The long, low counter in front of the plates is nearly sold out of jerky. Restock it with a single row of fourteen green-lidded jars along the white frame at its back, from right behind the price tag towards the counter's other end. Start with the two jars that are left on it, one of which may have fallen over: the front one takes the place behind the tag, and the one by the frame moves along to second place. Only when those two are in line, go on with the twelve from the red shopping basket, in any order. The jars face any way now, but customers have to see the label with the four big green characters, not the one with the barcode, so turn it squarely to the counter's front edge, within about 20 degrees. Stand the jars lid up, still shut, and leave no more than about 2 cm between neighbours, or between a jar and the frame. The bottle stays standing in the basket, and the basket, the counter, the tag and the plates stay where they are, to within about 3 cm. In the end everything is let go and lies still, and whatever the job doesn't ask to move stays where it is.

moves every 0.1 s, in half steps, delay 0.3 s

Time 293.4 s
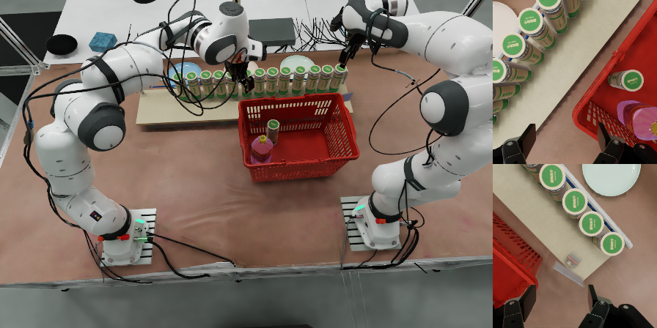C564 R602704463499600500565501576066e628621348 L494711437506599510567503426076e403634350

L586526474504490493500
L575524479504492493500
L576532478504492493500
L578538479504492493500
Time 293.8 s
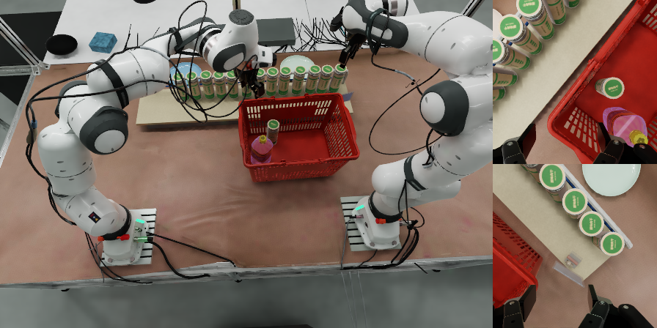C564 R602704463499600500565501576066e628621348 L504712431509599511569502428076e405635349

L584544476504490493500
L569538482503492494500
L565550483503492494500
L562560489503492492500
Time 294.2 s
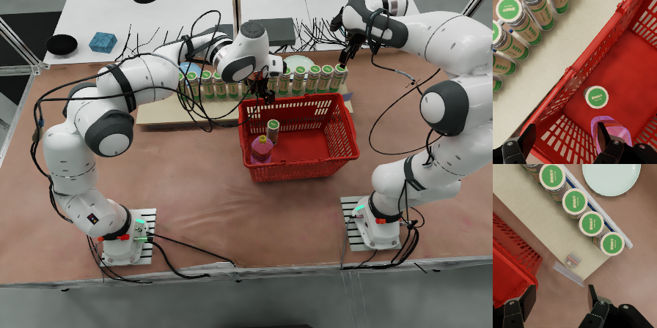C564 R602704463499600500565501576066e628621348 L513716425511598514571502429076e409637348

L558562493503492492500
L547578493503492492500
L535588496503492494500
L527588499503490494500
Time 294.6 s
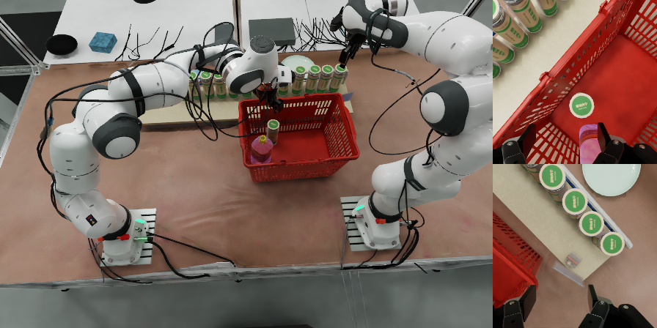C564 R602704463499600500565501576066e628621348 L522723421513598516572501430076e413639349

L518570501503492494500
L514558506501492496500
L510548507503494497500
L508542509503494497500
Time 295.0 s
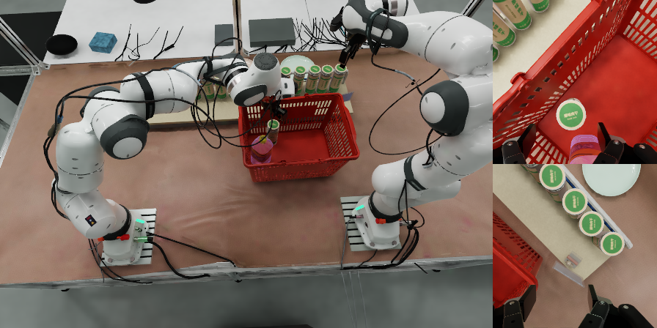C564 R602704463499600500565501576066e628621348 L526735419516597517573500432076e416642350

L508538509503494497500
L510534507501494499500
L510530507501494499500
L510528507501494499500
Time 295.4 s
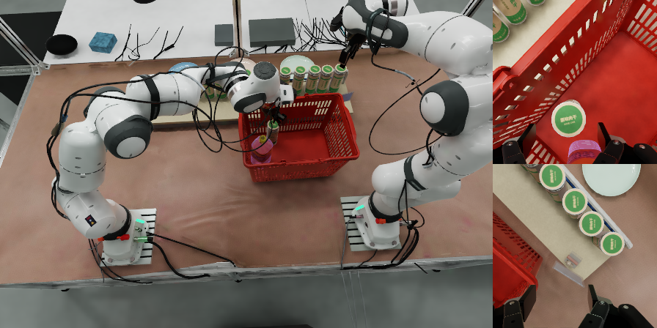C564 R602704463499600500565501576066e628621348 L527742419517597518573500432076e417644351

L511526509500494497500
L511526509500494497500
L510524510500494497500
L508518509501494499500
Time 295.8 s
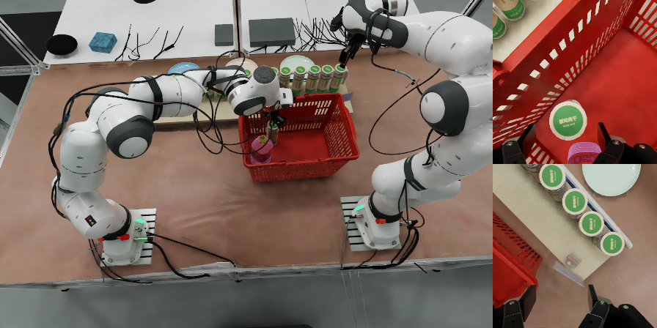C564 R602704463499600500565501576066e628621348 L526746419517597518574500432076e417645352

L510514507
L510508507
L510506507
L510506507
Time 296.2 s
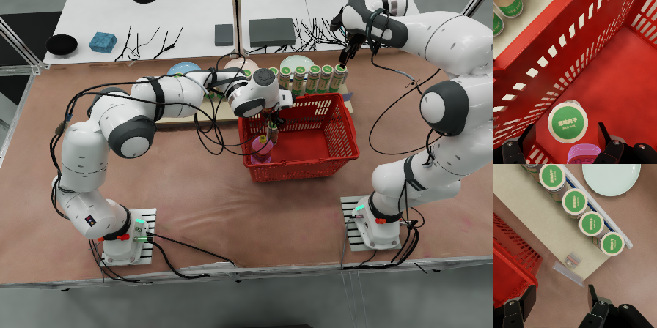C564 R602704463499600500565501576066e628621348 L526748419517597518574500433076e418645352

L510506510
L510506507
L508506506
L508504506
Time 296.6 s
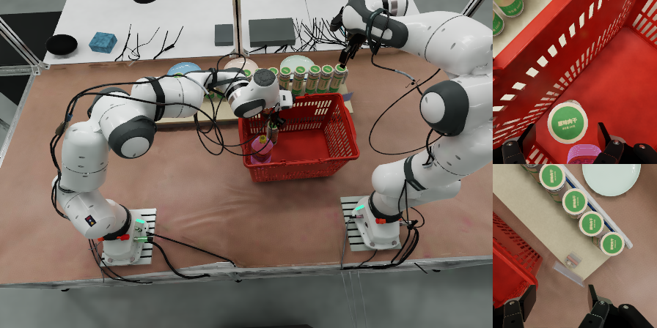C564 R602704463499600500565501576066e628621348 L526748419517597518574500433076e418645352

L507500504
L506498506
L503496503
hold
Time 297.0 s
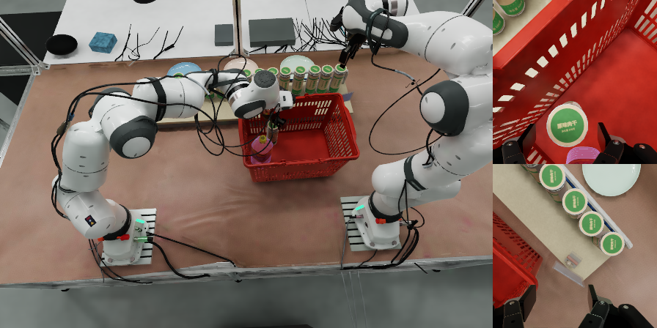C564 R602704463499600500565501576066e628621348 L527750420517597519575500434076e418646352

hold
hold
hold
hold
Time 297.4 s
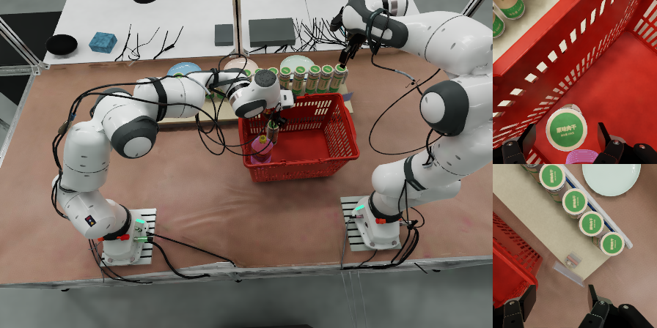C564 R602704463499600500565501576066e628621348 L528749420517597519576499435076e419647353

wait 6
L500510500500502500500
L500520500500504500500
L500532500
L501538501
L504540501
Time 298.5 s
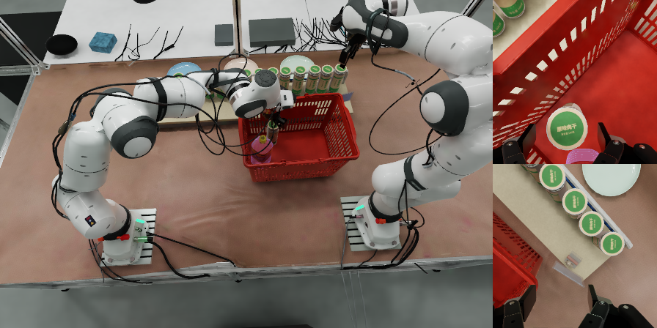C564 R602704463499600500565501576066e628621348 L528749420517597519576500435076e419647353

L506534503
L506528503
L506524503
L506522503
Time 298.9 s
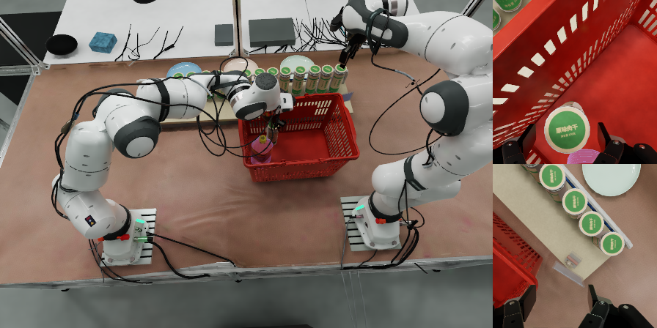C564 R602704463499600500565501576066e628621348 L527754420515597518575500434076e420648354

L506522503
L504518501
L504516501
L504510501501502496460
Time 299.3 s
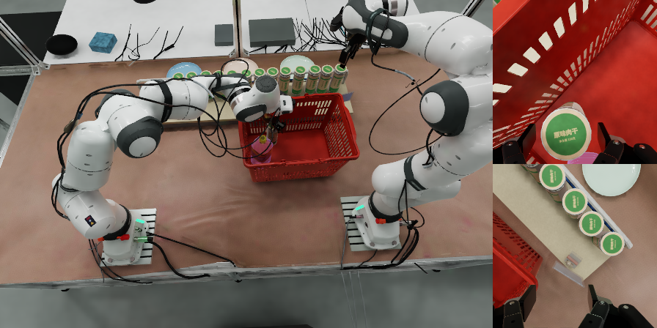C564 R602704463499600500565501576066e628621348 L527757420515597518575500434076e421650354

L503508500501502496460
L503506500501502496460
L501506501501502496460
L501506501501502496460
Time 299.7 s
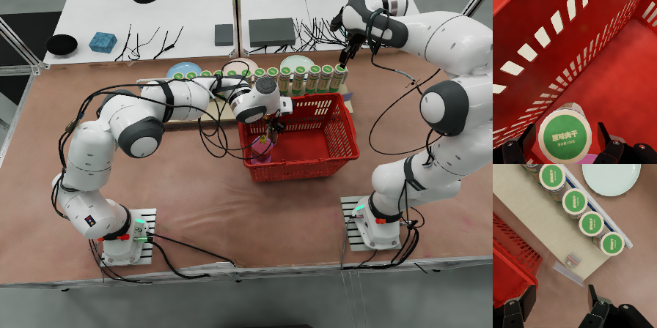C564 R602704463499600500565501576066e628621348 L527759420516597518575500434068e421650355

L501506501501502496460
L500506500500502497460
L499506499
L497506497
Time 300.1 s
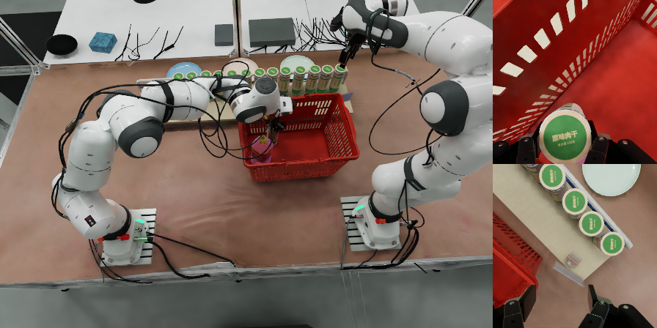C564 R602704463499600500565501576066e628621348 L528759420516597518575500433053e421650355

L496506496
L496506496
L496506496
L496506496
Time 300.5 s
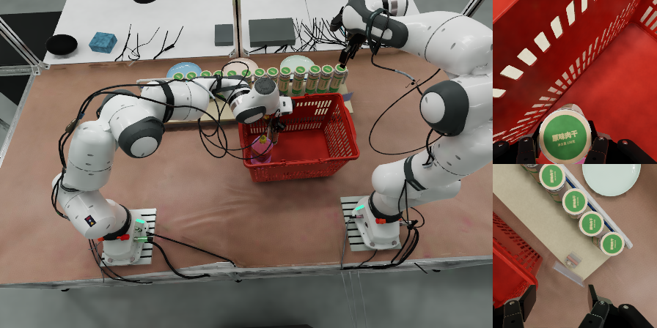C564 R602704463499600500565501576066e628621348 L528759421517597519575500433053e421650355

L496506496
L496506496
L496506496
L496506496
L496506496
L494506497
L494506497
L494506497
L496506496
L496506496
L493506496
L494490494
L493476496
L493442496499496501490
L493408496499490501490
L493360496499476501490
L494322494497462500490
L499350493497468500490
L501354487497462500490
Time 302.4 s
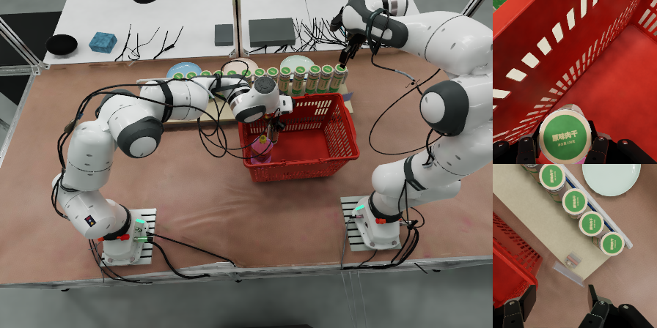C564 R602704463499600500565501576066e628621348 L528756421517596520575500434053e420649354

L501366487496454499490
L501364490496444499490
L501354493496440499490
L487350493496438499490
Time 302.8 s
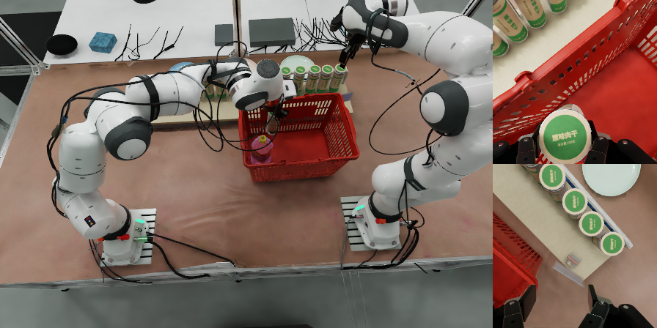C564 R602704463499600500565501576066e628621348 L527735422514596523584501446053e417643350

L473350490497438497490
L452362491496440496490
L434372490496440496490
L414388490494442497490
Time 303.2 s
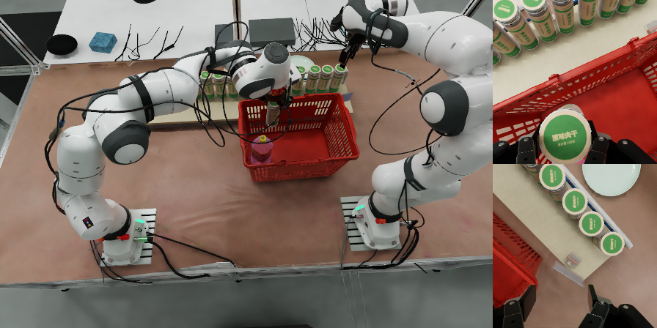C564 R602704463499600500565501576066e628621348 L526721422507596526595501467053e418642347

L404400488494442497490
L401416485494444497490
L400430484494448497490
L412446480494456497490
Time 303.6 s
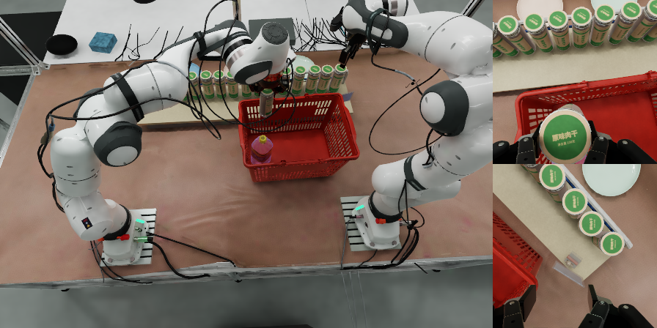C564 R602704463499600500565501576066e628621348 L518704423501596528600501495053e415638344

L410454480494458497490
L405458481494456497490
L414464481494460497490
L410464483493460496490
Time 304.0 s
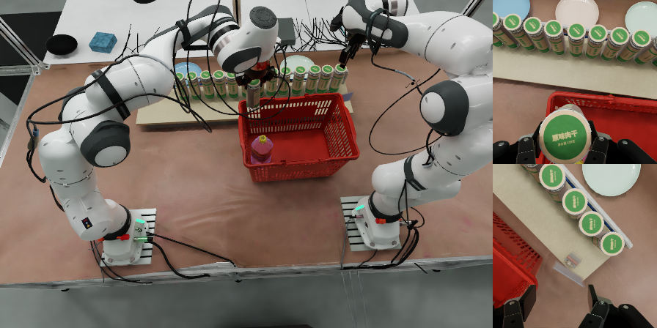C564 R602704463499600500565501576066e628621348 L504694425493596528597500522053e409633341

L405466484493458496490
L414468484493462496490
L410470485494460494490
L408472487496458496490
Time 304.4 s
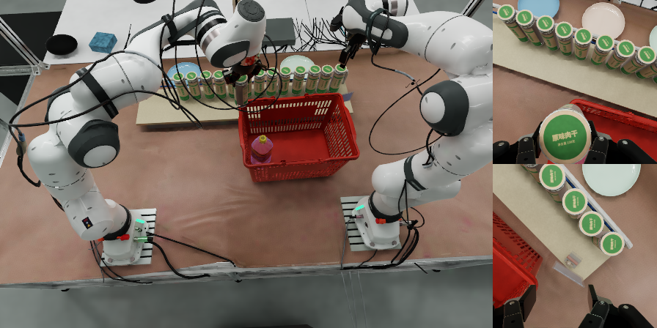C564 R602704463499600500565501576066e628621348 L493692426489596527593500538053e404630339

L415476485496460496490
L411478487496458496490
L408480490494456494490
L418480488494460494490
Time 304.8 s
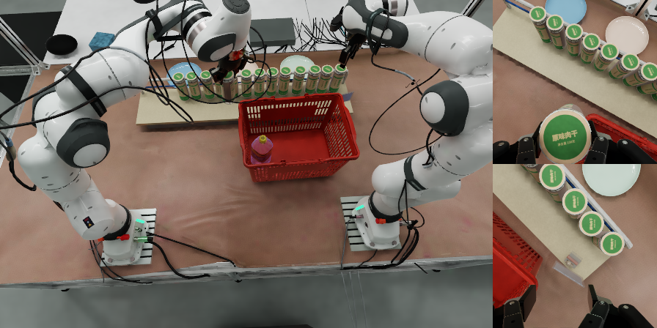C564 R602704463499600500565501576066e628621348 L479690429484596524583500556053e399627337

L415482491494460494490
L412484494496458496490
L422486490496460496490
L419490493496458496490
